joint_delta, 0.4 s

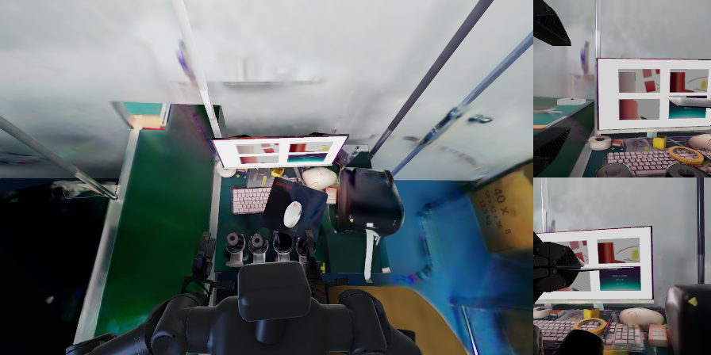R joints 23 -42 66 -135 -93 -72 15, 297 -159 221, 100 2 1, 0 0 -100, 2. L joints 49 62 -32 -147 -65 53 30, 298 210 254, 98 -17 0, 0 0 -100, 107. Camera 61 12 1287, 41 -1 -91, 0 -100 1

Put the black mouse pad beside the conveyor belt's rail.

R623461467452449474631498 L523497521497496493498501
